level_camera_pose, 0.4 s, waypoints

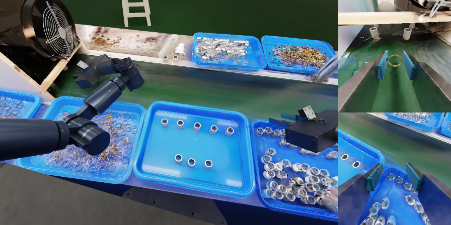R 366 457 266, -27 70 65, 92 0 39, 43. L -421 545 549, -85 45 26, 30 0 96, 27. Base. Head 14 57. Camera 567, 1 85 53, 100 -1 0
R592614316473570565592500539043 L395636387415545526530500596027 B500500500 E500500

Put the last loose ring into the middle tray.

R592614316473571565592500539043 L402635384420552530534500594021
